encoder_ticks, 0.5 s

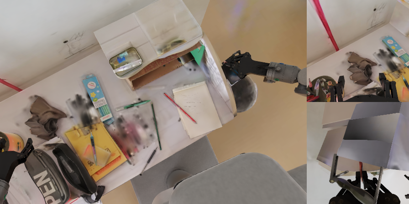R joints 45 81 -102 -93 -135 36 -7, 375 -286 124, 63 65 -43, -77 58 -24, 5. L joints 29 32 -46 -112 -13 38 -59, 360 444 221, 76 -28 -59, -36 -93 -1, 72. Camera 173 77 1058, 18 -7 -98, -37 -93 0
2559,2970,887,991,509,2463,1971,5,2382,2411,1529,778,1906,2484,1379,72

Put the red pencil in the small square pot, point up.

2573,3051,896,908,522,2428,1947,24,2382,2411,1529,778,1906,2484,1379,72
